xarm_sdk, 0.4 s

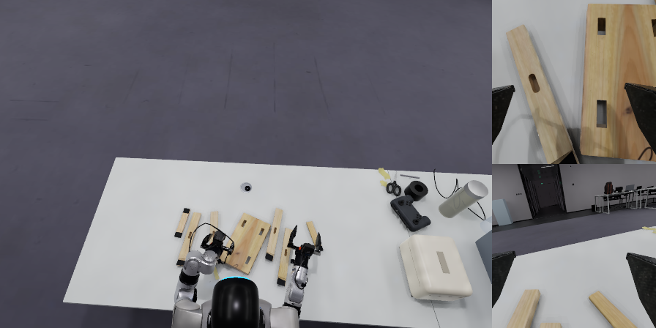R 322 -260 167, 96 -27 11, -25 -96 -15, 85. L 307 68 101, 72 -22 -66, -33 -94 -5, 85. Camera -97 -5 1207, 57 -1 -82, 2 -100 3
right.set_servo_cartesian([322.4, -260.5, 167.0, -54.8, -79.3, -140.4])
right.set_gripper_position(850)
left.set_servo_cartesian([306.5, 68.4, 101.0, -175.8, -48.4, -22.6])
left.set_gripper_position(850)

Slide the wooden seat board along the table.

left.set_servo_cartesian([284.8, 24.2, 93.3, -178.7, -45.6, -23.8])
